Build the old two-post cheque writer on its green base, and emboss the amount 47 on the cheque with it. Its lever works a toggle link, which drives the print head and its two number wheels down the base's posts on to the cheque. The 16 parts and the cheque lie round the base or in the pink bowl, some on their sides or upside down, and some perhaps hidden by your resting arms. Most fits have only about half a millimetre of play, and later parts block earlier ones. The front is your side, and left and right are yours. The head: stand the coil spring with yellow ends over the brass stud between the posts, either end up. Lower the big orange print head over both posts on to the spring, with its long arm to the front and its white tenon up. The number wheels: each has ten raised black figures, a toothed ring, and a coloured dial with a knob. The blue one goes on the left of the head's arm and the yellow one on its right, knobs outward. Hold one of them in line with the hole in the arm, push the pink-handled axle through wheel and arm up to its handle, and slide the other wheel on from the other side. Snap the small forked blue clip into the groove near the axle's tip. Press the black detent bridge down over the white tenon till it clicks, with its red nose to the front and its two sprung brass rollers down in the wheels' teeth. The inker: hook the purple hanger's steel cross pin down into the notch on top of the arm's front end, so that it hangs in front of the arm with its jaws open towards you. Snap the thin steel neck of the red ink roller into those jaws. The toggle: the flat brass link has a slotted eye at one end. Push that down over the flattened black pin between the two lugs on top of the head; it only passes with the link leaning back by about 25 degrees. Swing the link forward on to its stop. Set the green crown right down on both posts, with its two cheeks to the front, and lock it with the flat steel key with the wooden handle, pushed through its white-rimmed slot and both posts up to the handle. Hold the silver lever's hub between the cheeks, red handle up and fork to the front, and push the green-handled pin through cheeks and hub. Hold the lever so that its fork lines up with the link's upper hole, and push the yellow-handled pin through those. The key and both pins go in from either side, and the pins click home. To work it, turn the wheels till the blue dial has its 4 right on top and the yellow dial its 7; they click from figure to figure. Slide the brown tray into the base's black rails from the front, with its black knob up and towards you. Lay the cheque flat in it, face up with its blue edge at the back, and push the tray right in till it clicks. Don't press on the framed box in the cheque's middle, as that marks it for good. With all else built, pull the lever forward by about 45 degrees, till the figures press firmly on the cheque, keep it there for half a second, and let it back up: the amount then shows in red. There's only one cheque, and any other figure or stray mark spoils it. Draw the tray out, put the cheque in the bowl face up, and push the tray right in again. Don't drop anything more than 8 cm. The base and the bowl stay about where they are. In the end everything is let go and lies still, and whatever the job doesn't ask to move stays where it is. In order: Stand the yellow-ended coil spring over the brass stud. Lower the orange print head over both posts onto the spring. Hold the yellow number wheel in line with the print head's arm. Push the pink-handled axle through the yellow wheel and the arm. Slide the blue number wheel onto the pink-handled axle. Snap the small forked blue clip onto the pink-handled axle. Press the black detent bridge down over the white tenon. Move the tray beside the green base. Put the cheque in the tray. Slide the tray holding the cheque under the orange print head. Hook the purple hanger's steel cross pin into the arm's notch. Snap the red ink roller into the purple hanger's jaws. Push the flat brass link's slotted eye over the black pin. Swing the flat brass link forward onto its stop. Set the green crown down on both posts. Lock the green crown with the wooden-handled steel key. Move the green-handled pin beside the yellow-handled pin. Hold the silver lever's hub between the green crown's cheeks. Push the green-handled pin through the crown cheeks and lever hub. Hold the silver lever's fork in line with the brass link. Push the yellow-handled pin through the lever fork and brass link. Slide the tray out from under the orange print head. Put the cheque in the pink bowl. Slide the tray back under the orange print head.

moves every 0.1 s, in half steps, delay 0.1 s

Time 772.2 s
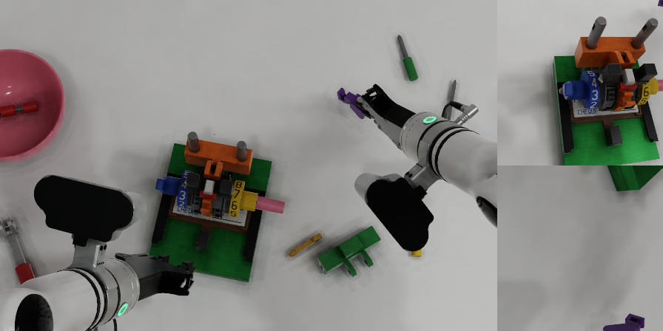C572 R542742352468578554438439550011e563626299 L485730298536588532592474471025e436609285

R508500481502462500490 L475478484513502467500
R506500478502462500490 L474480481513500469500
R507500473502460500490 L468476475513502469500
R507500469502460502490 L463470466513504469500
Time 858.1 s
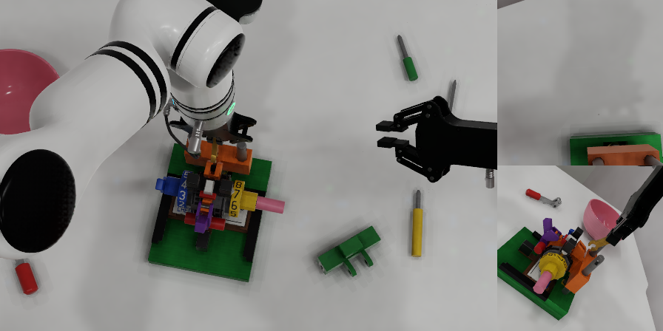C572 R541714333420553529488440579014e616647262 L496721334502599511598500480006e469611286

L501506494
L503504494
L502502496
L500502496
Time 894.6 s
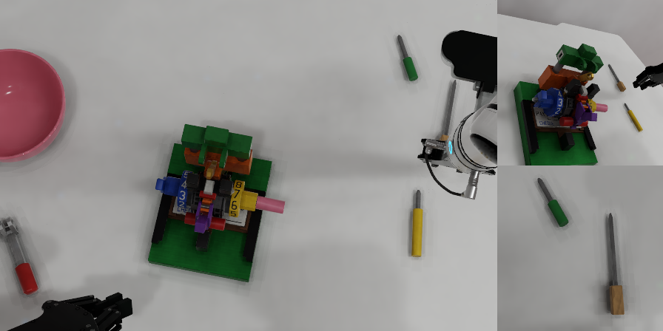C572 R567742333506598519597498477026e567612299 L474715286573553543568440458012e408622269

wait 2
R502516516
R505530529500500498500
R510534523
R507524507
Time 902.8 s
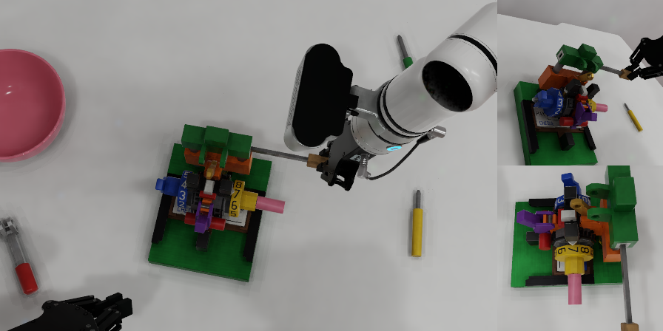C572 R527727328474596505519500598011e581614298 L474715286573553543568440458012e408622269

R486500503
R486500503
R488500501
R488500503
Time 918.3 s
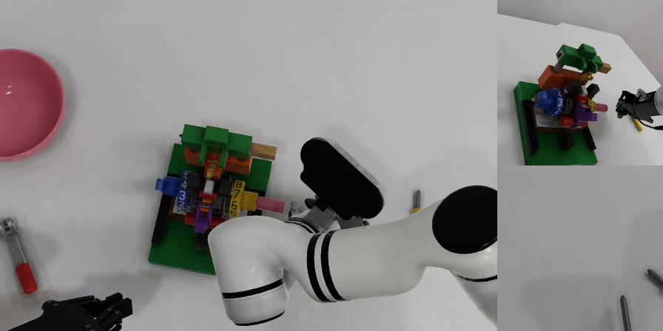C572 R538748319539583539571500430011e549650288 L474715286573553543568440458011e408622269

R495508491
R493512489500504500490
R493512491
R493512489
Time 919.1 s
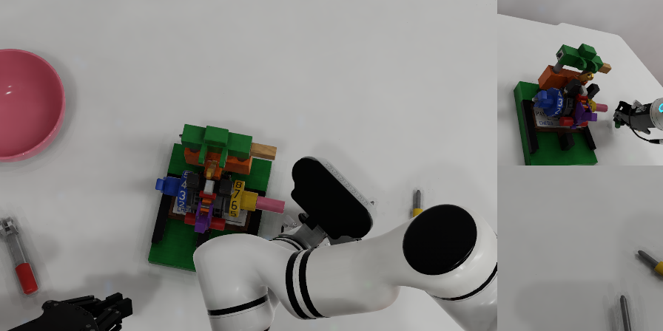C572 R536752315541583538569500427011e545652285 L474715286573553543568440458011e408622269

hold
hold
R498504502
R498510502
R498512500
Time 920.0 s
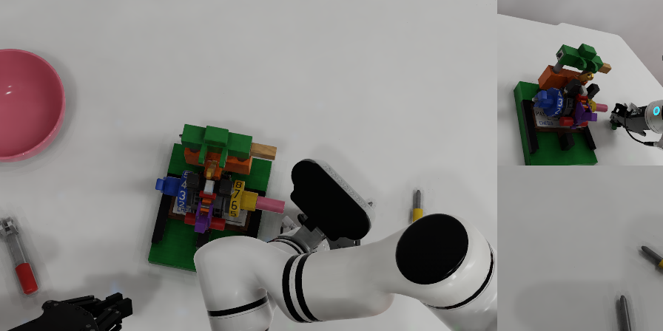C572 R536754316541583539568500427011e544653283 L474715286573553543568440458011e408622269

R500500500
hold
hold
hold
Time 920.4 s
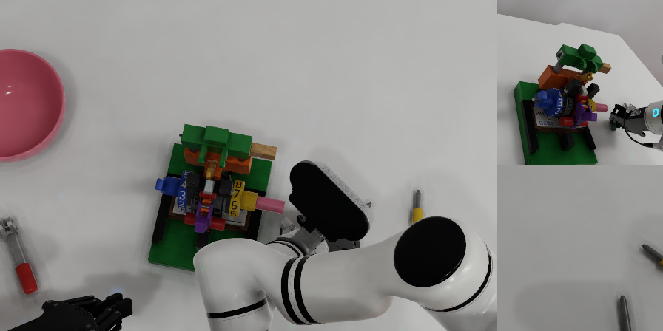C572 R536755316540583539569500428011e544653283 L474715286573553543568440458011e408622269

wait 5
R502500502
R502498502
R502498502500500498514
R500498502502500498514
R498500500500500500511
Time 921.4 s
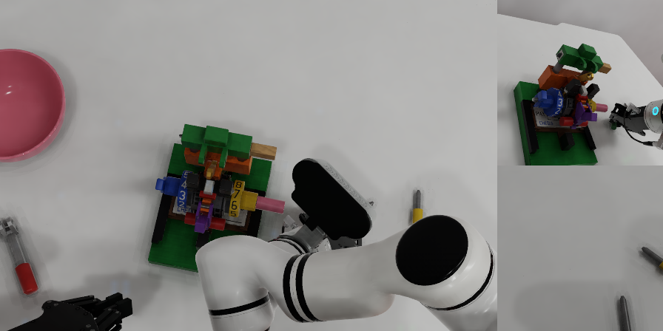C572 R537755316541583539568500427016e544653283 L474715286573553543568440458011e408622269

hold
hold
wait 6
R491482491
R482464482
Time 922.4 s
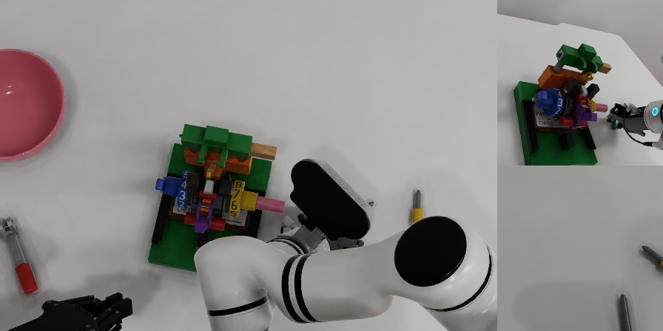C572 R536754316541583539569500427023e544653283 L474715286573553543568440458011e408622269

R478458480498500504500
R478460480495500506500
R483476486493500507500
R487492489491500509500e508476517
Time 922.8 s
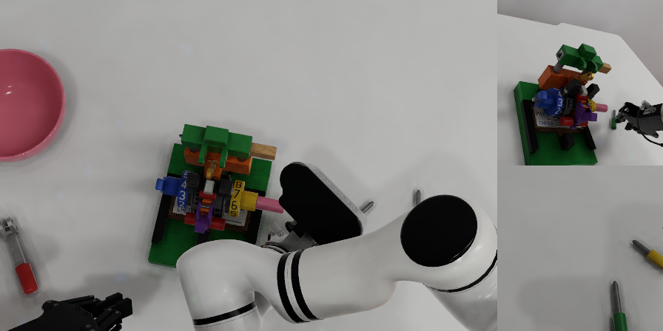C572 R531747311538585536569500427023e544649286 L474715286573553543568440458011e408622269

R491500491493500509500e509478515
R489498493495500508500
R489500491493500507500
R489500491493500507500
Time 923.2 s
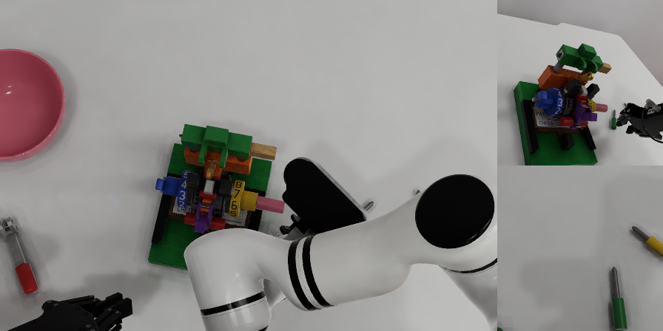C572 R529746309533589532569501427023e546645289 L474715286573553543568440458011e408622269

R495502493493502505500
R496502496
hold
hold
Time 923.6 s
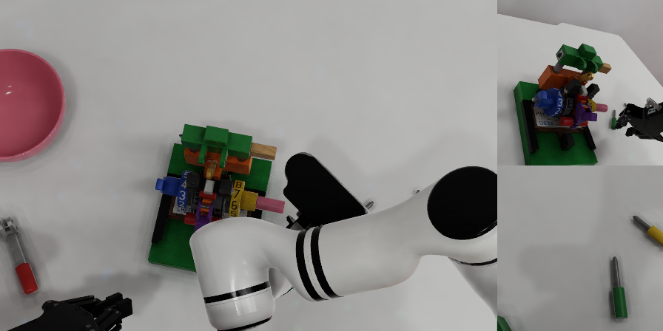C572 R527746308530591528568500427023e548645290 L474715286573553543568440458011e408622269

hold
L477518508487496505513
L452536516477492512513
L454532518485494515508
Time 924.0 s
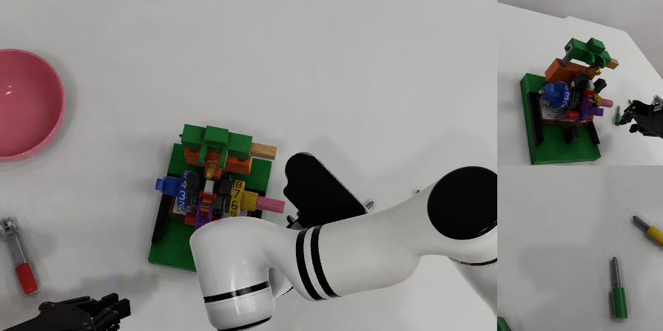C572 R527746308530591528568500427023e548645290 L471717287571557541570438464019e409621270

L460528514483492514500
L459532512474488516500
L462526515472488519500
L471520511472488521500
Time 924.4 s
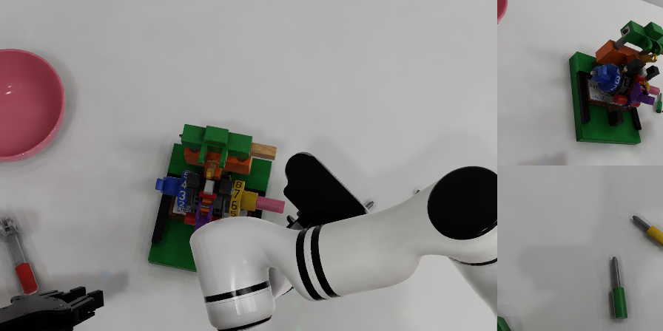C572 R527746308530591528568500427023e548645290 L462724289561571536579442480023e413614274

L477514510474488522500
L479514508476486520500
L481514508476486520500
L482514504474486522500
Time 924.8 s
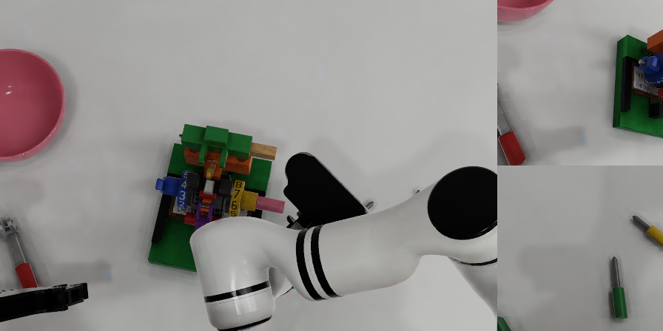C572 R527746308530591528568500427023e548645290 L457728291546585526588452500023e423605279

L481514506476486524500
L481514506478486524500
L479516508480486524500
L477516510480486524500
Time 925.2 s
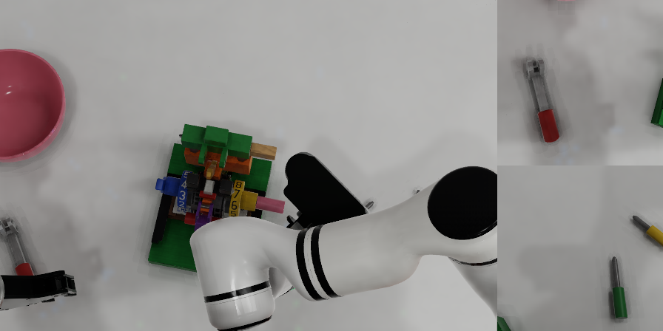C572 R527746308530591528568500427023e548645290 L452731292529595514593469521023e435600283

L469524511480486524500
L463528513482490522500
L475520506489498515500
L484516504493502509500
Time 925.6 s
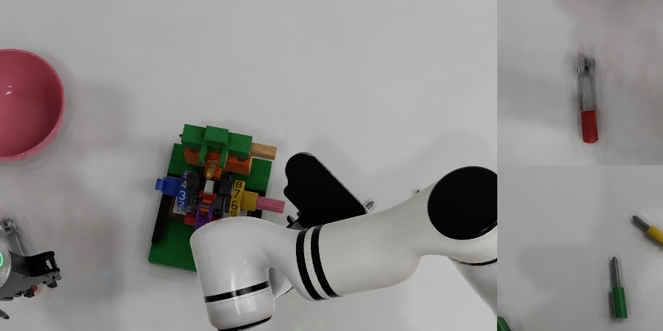C572 R527746308530591528568500427023e548645290 L446736294513599503592487536023e450602287

L479516506493496509500
L479516506495498510500
L488512503495500506500
L488510503496498504500
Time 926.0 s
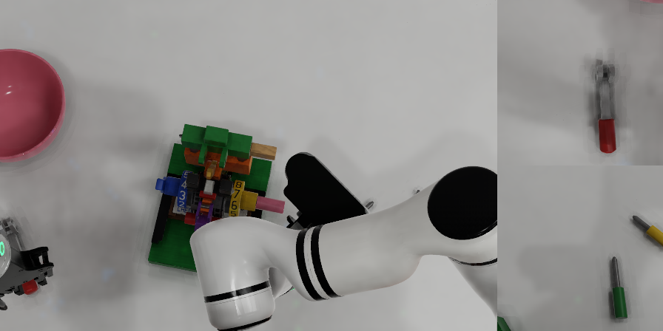C572 R527746308530591528568500427023e548645290 L442739295506600499592495539023e457607288

L488510503498498504500
L490510501496498504500
L488508501495498506500
L490508501497500506500
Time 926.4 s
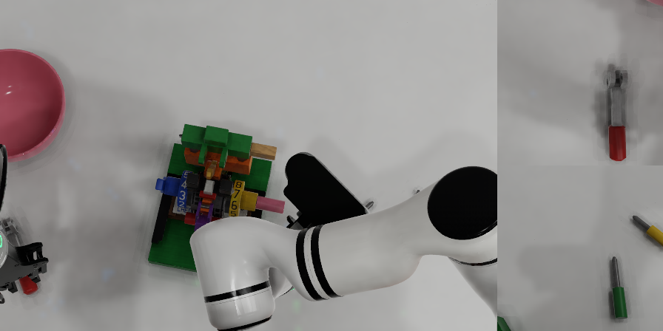C572 R527746308530591528568500427023e548645290 L439741296503600497591498541023e460610288

L496506500
hold
hold
hold
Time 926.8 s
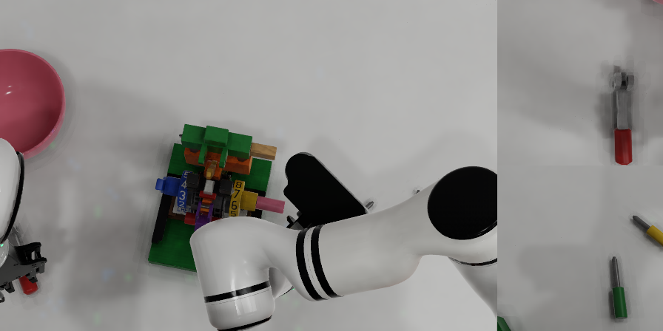C572 R527746308530591528568500427023e548645290 L438742296501600496591500541023e461612288

L490516521
L480532540502500500500
L484524525
L488524517
L488526525502502500500
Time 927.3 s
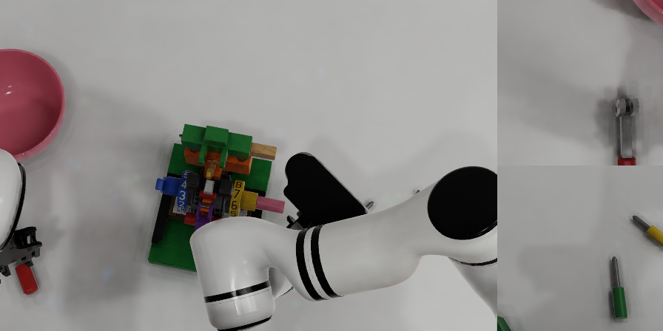C572 R527746308530591528568500427023e548645290 L435746302501600497591500542023e459618288

L488526523
L493516511
L496516504
L498520500
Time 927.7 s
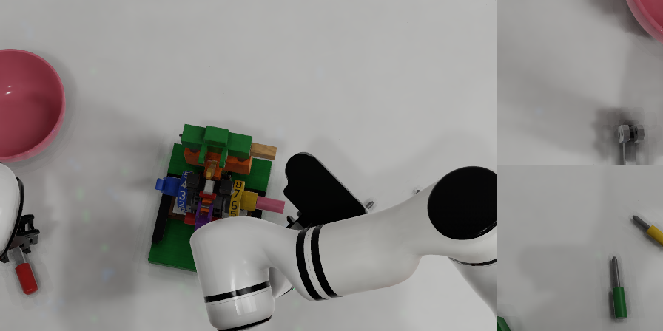C572 R527746308530591528568500427023e548645290 L434750307501600498591500541023e458623288

L498520498
L498516500
L498514500
L500516498
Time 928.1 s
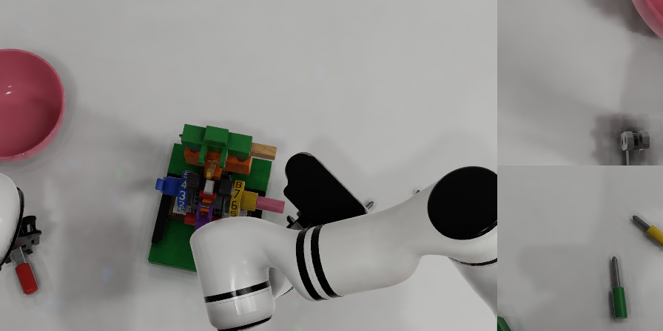C572 R527746308530591528568500427023e548645290 L433753307501600498591500541023e457627287

L500516498
L498512498
L498504498500500500477
L500502498500500500477
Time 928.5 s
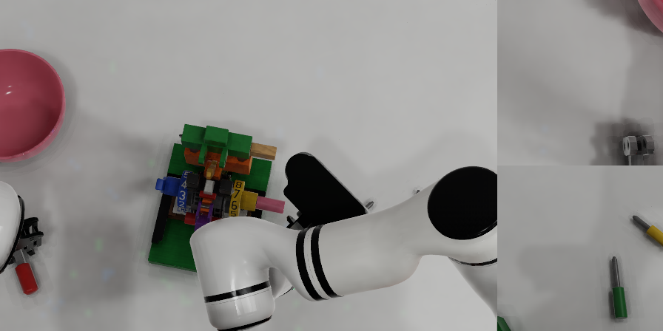C572 R527746308530591528568500427023e548645290 L433756307501600498591500540018e456629287

L500500498500500500488
L500500500500500500492
L500500500500500500492
L500500500500500500492
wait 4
R476466500499488510509 L502476500
R452432501496478520509 L502454502
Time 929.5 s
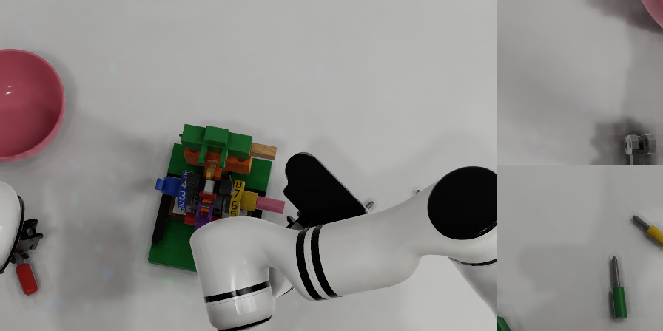C572 R526745307528592528570501428024e549643291 L433755306501600498592500540010e457628287

R453424514500476524506 L529438515503494492492
R462434517500476524500 L556434519502490484492
R471452511500478522500 L566442522500488482492
R483466512500482518500e547464514 L562452522500490482492
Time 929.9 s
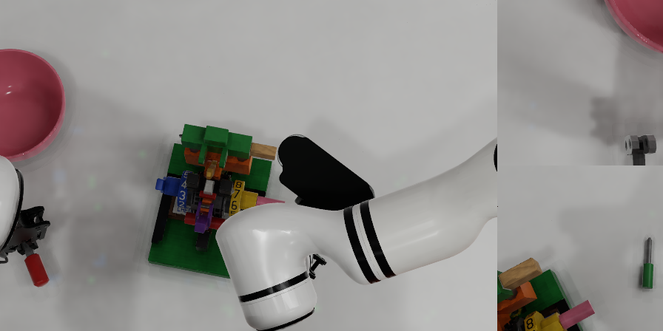C572 R516732307507596529581512442031e557634296 L440744308508600498589494545010e459619288

R487474507500484516500e543470510 L559460518500492482492
R485472507502482518500 L557458517500486478492
R483474506502478522500 L559456518499482472492
R495484508501486514500 L535472511498488482492
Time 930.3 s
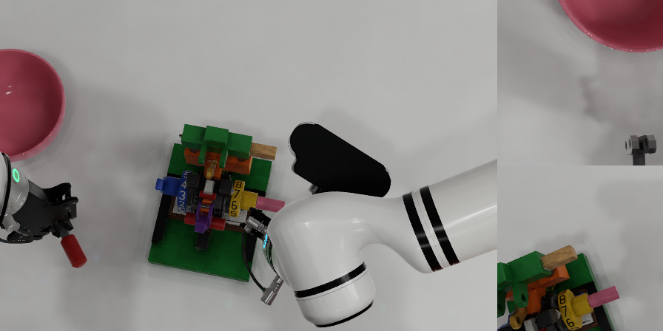C572 R512727307489595528586523454031e567629298 L453735311523597498583481552010e458613288

R495482508501488514500 L529478511498490480492
R484476502502478522500 L539472510497486472492
R485470507506476525500 L523482508480444482492
R487472509506478525500 L506494505462410496492
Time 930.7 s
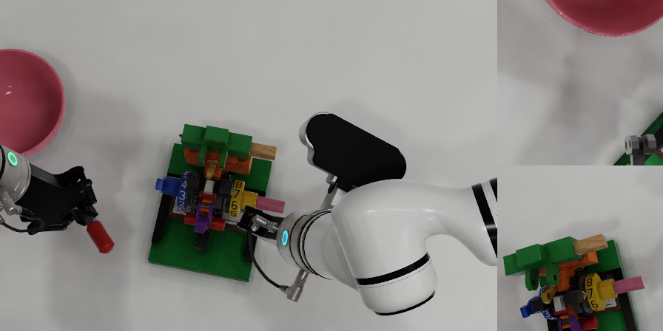C572 R508722307472592526588536468031e579627297 L460730313538592499570472566010e452613288

R483468506506478525500 L500500500460406502492
R481464506506478525500 L502500500460404502492
R471454505506478527500 L504500500460404500492
R467444505506480527500 L502500498460406500492
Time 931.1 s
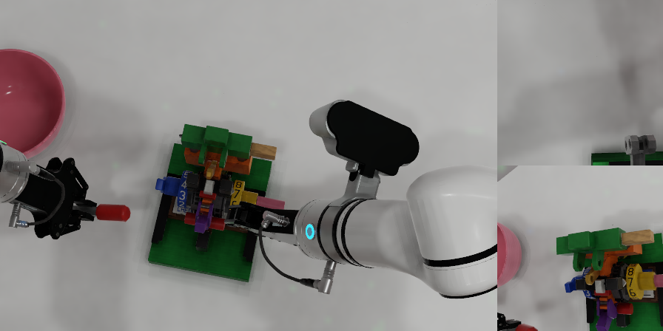C572 R503715307451584523584553485031e592624294 L460730314539592499505499600009e454614288

R482464504505490515500 L502500498476448500492
R482466504505492511500 L502500500482460500492
R468450501505486515500 L500500502474438502492
R463444505506484517500 L500500498474438500492
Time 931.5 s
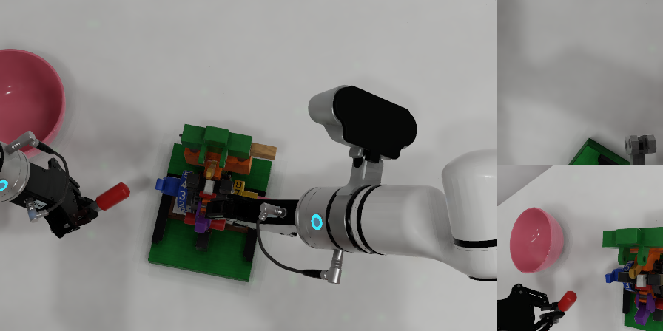C572 R497706307438576519577564496031e596621292 L460730313539592499457520588010e454616288

R483470506505494509500 L522486504483462486492
R498492504 L539474510491480473492
L547464514493484469492
L551460515493484469492
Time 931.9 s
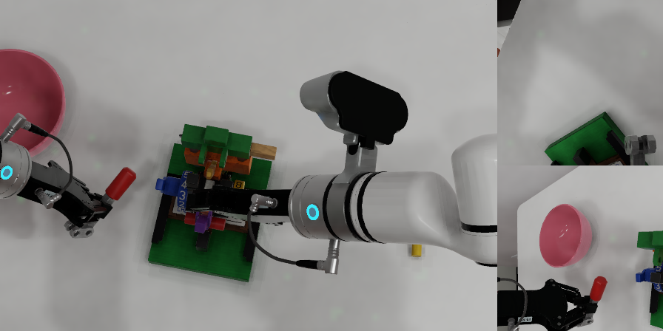C572 R494701308433572518573568501031e597617292 L466726314550586498440536571010e451617288

L557458517493486471492
L555460517494490477492
L551462515496492482492
L531476509497496490492
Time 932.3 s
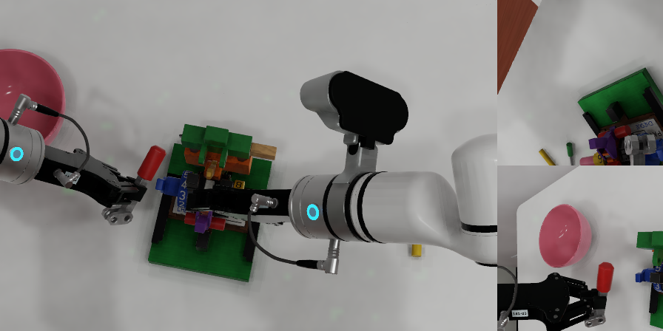C572 R494701308433572518574568500031e597617292 L477718317565576499442551563010e447619288

L525480510499498492492
L527478511499496492492
L527478509499496492492
L524482506499498494492
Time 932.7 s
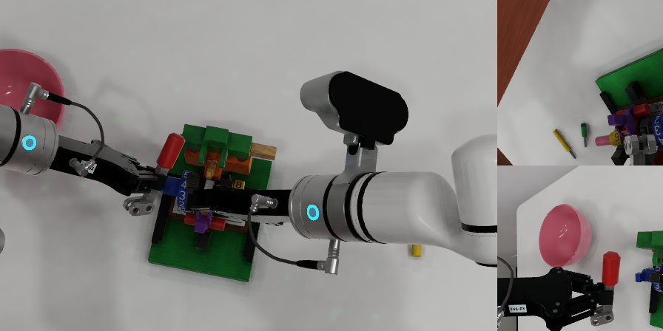C572 R494701308433572518574568501031e597617292 L483714319570572500443556561010e447618288

L520486506
L516488505500498496492
L516488505498498496492
L514490505498498496492
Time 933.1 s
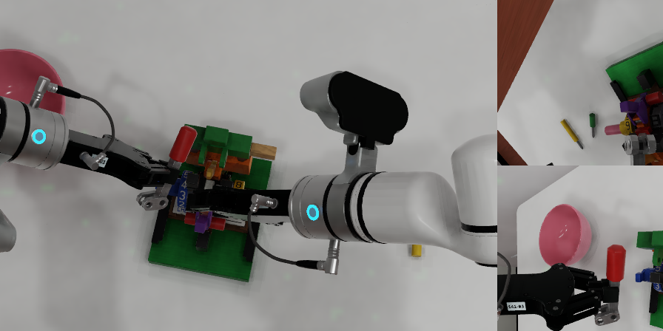C572 R494701308433572518574568501031e597617292 L486711320572570500444558559010e448617288

L514490505
L514490503500498496492
L510494503
L504498502
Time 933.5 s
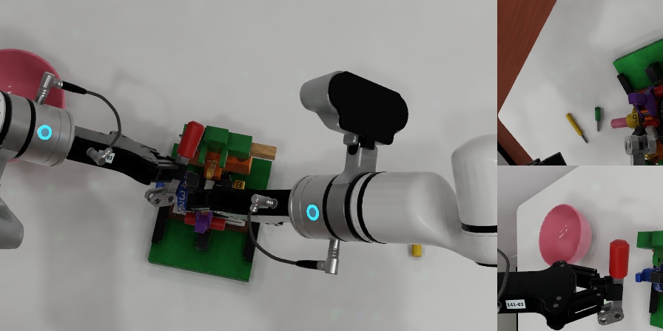C572 R494701308433572518574568501031e597617292 L488710320573568500445559559010e449617288

hold
hold
R501498528506506501500
R503496555514512499500
R504502565516514498500
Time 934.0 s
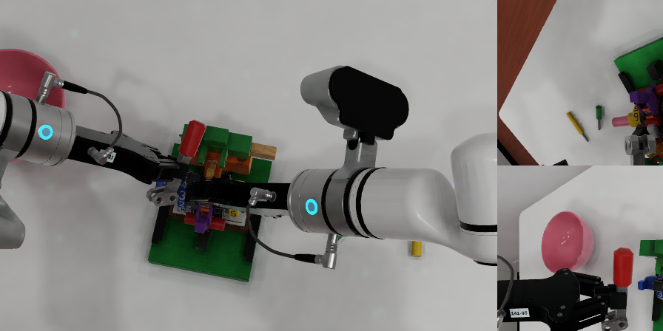C572 R494700312434571523573568501031e597619291 L489710320573568501445559558010e449617288

R501504554514514497500
R501504534508508499500
R492514517504504498500
R486520519
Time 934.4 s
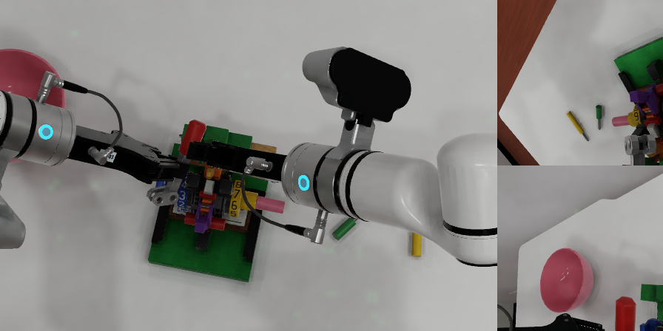C572 R494700322437570534575567501031e596625292 L489710320574568501445559559010e449617288

R483518510
R487516509
R487516505
R488514503
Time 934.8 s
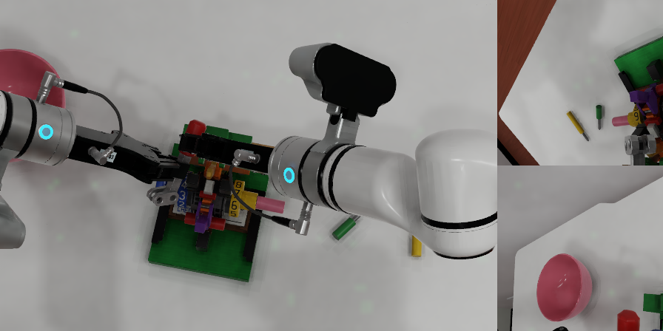C572 R491703325438570535575566501031e593628293 L489710320574568501445559559010e449617288

R488512501
R492510501
R492510503
R492510503
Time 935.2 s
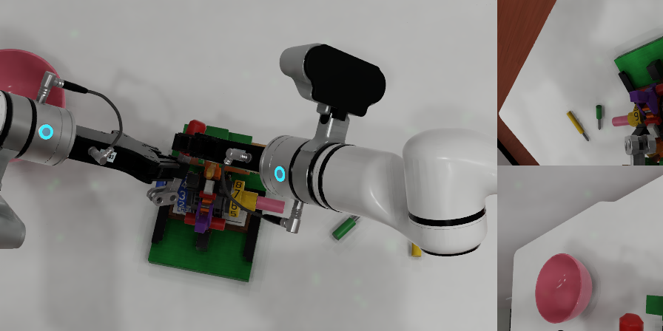C572 R489705326438570535575566501031e591629293 L489710320574568501445559559010e449617288

R494508501
R496504500500500500469
R498502498500500500469
R500502498500500500481
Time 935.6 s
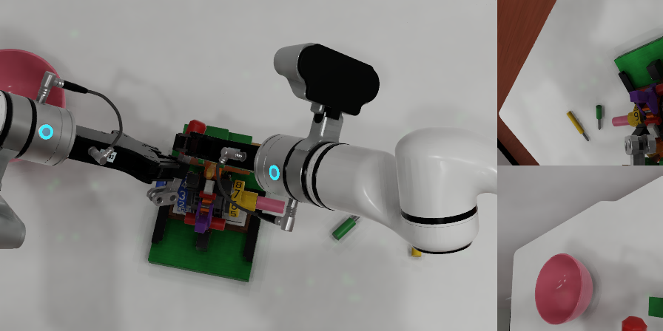C572 R488706326438570535575566501019e590630293 L489710320574568501445559559010e449617288

R498500498500500500484
R498500498500500500484
R498500498500500500484
hold
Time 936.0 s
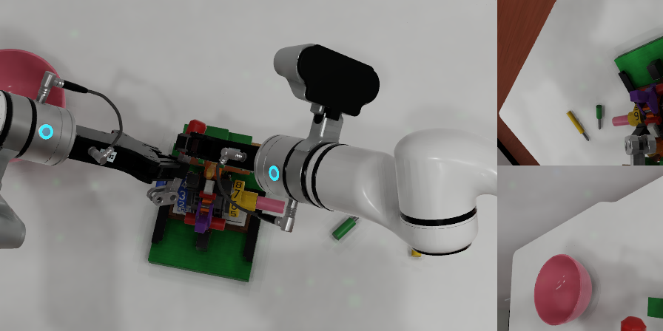C572 R488706326438570536575566501017e590631293 L489709320574568501445559559010e449617288

hold
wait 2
L500500500498500500514
L500500500498500500509
L500500498500500500506
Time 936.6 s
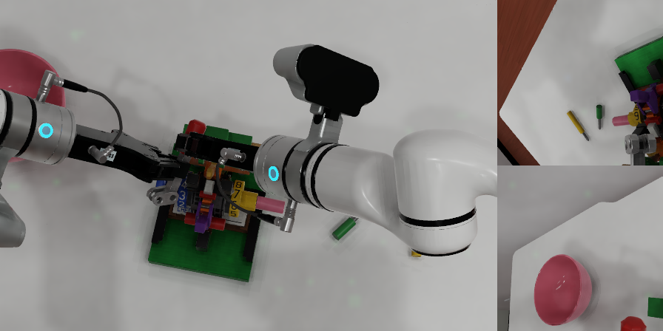C572 R488706326438570536575566501017e590631293 L489709321574568501445560558015e449617288

hold
hold
hold
L492492501
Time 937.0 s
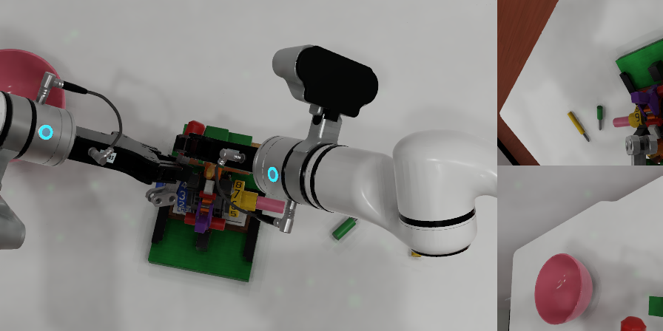C572 R488706326438570536575566501017e590631293 L489710320574568500445560558018e448617288

L484484500
L468472501
L458462500
L472476501
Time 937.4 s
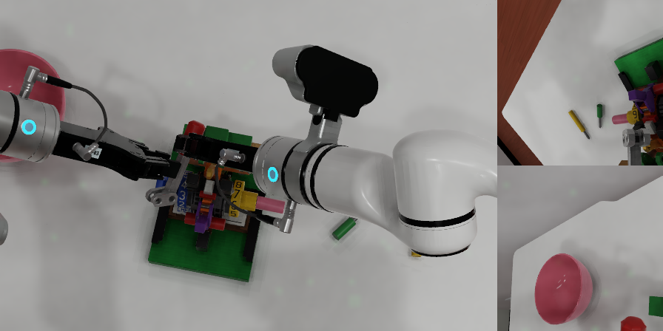C572 R488706326438570536575566501017e590631293 L484705320574567500445560558018e447615288

L490494499
hold
hold
R506490474499496512490 L471500509504492496500
R513478447496492526490 L442502521507482495500
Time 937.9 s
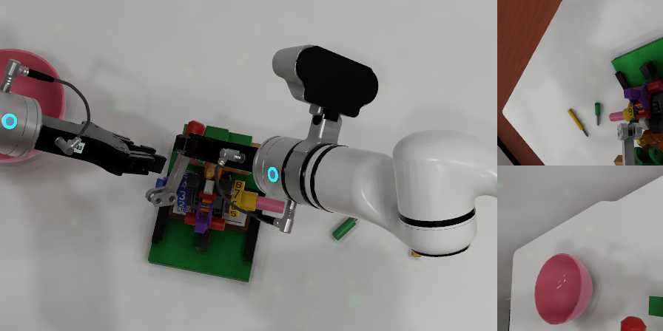C572 R488706325436569535574568502017e591631292 L481703321574567502445559559018e444613288

R518482454496494522490 L442504519504480496500
R520486478498494524490 L456502516509478493500
R515484485497490532490 L458500518511472489500
R518496496459522530490 L450504517509466489500
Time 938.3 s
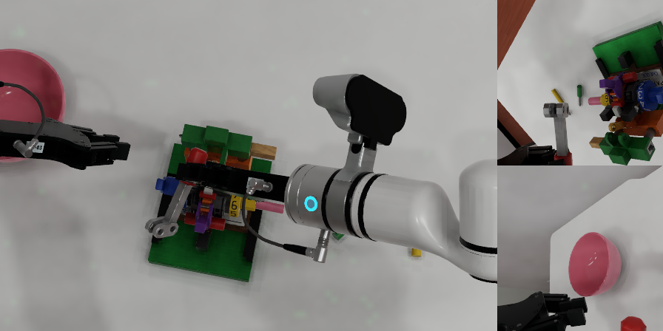C572 R490701316422555528559581504017e603636285 L472703325576563517440559554018e436614286

R510500501423550529490 L452502520511466489500
R500498500421552529490 L442504521509470491500
R500504496425546525490 L431504524509474491500
R500502496444534519490 L444502521507482493500
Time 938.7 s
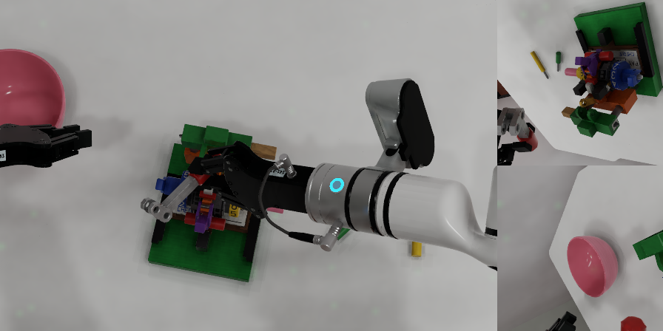C572 R492701317419552527533579448017e607639280 L461704329574555537433560545018e428616283

R500500502440540520490 L473502507502492496500
R500502500419552526490 L494498503
R499506492411554530490
R499504494413554530490e498560458
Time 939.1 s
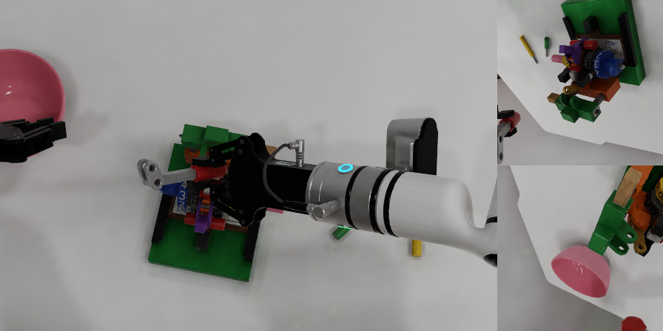C572 R492701317419552528496543410017e607644277 L456704331573553543432560542018e424619281

R500504496413556530490e492566453
R499508492409556530490
R499506492411554530490
R496502496413556530490
